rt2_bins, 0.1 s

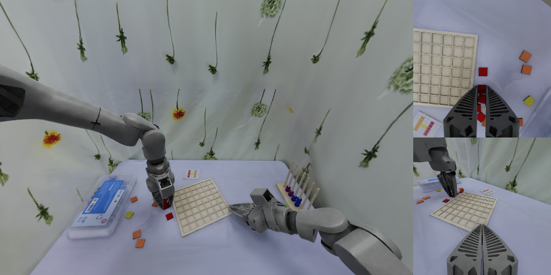R 272 -73 25, 57 59 -57, 72 -69 0, 0. L 299 203 16, 0 1 -100, -50 86 1, 22. Base. Camera -118 25 590, 86 0 -50, 0 -100 -1

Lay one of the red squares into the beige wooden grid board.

0 128 128 127 128 128 128 255 127 123 133 128 128 128 214 128 128 128
